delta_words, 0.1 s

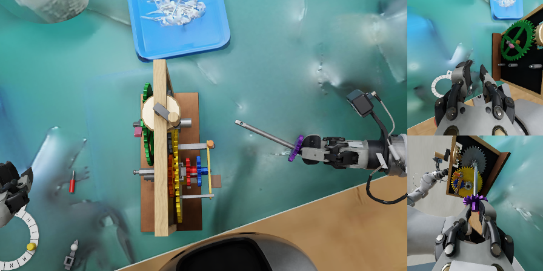R 196 805 116, -98 17 8, 18 90 41, 18. L -310 715 61, 18 76 63, 97 -25 3, 15. Camera 946, 0 98 18, 100 0 0

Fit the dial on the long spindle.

R left 11 up 4 near 12 tipaway 1 ccw 10 close 18 L right 0 open 1
